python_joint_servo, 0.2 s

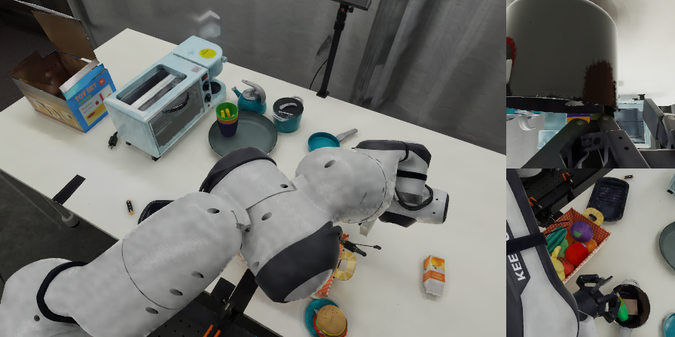R joints -35 58 1 -74 51 94 -138, 620 -175 93, 12 86 -50, -99 15 2, 36. Camera 72 -255 871, 53 28 -80, 47 -89 0
arm.servo_j([-0.611, 1.021, 0.022, -1.298, 0.891, 1.640, -2.408])
arm.gripper.move(0.036)

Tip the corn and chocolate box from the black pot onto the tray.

arm.servo_j([-0.615, 1.068, 0.028, -1.234, 0.893, 1.629, -2.406])
arm.gripper.move(0.035)
